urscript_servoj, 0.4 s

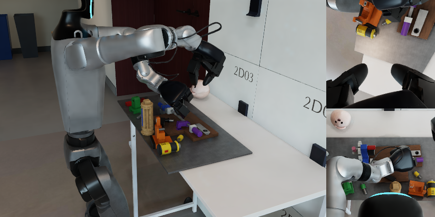R joints -98 -69 90 -14 6 49 37, 331 -163 222, -22 -7 -97, 94 26 -23, 33, tips -16 63 128, -16 106 125, -50 44 59. L joints -88 17 -126 8 14 32 28, 331 -43 67, 46 7 -88, 9 -100 -3, 22, tips 8 68 123, 10 97 128, 46 41 54. Camera -90 -920 514, 34 85 -40, 93 -37 1
servoj([-1.7060, -1.2067, 1.5652, -0.2484, 0.1000, 0.8603, 0.6384]) # right
rq_move(165) # right
set_thumb([-0.016, 0.063, 0.128]) # right
set_index([-0.016, 0.106, 0.125]) # right
set_middle([-0.050, 0.044, 0.059]) # right
servoj([-1.5402, 0.3001, -2.2020, 0.1348, 0.2407, 0.5640, 0.4946]) # left
rq_move(195) # left
set_thumb([0.008, 0.068, 0.123]) # left
set_index([0.010, 0.097, 0.128]) # left
set_middle([0.046, 0.041, 0.054]) # left

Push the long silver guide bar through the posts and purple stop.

rq_move(148) # right
set_index([-0.016, 0.105, 0.125]) # right
set_middle([-0.050, 0.044, 0.058]) # right
servoj([-1.5426, 0.3013, -2.1972, 0.1314, 0.2406, 0.5692, 0.4998]) # left
rq_move(179) # left
set_thumb([0.009, 0.068, 0.123]) # left
